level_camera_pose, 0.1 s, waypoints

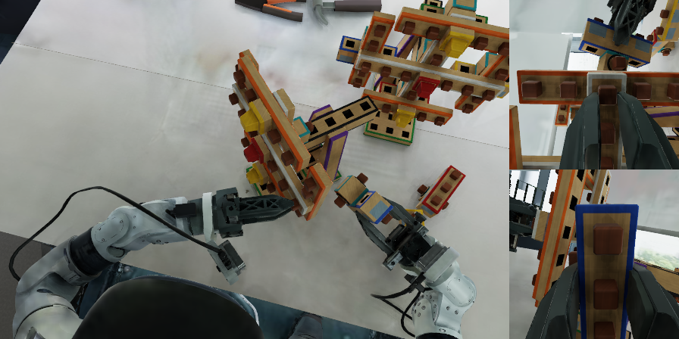R 164 513 152, -72 -35 59, 69 -28 67, 31. L 42 497 149, 99 -2 11, 2 100 1, 13. Camera 687, 0 92 38, 100 0 0
R541628288428465559569472567031 L510624287599498511502600501013

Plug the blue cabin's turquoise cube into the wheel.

R541628288427465559568472568000 L510624287599498511502600501000
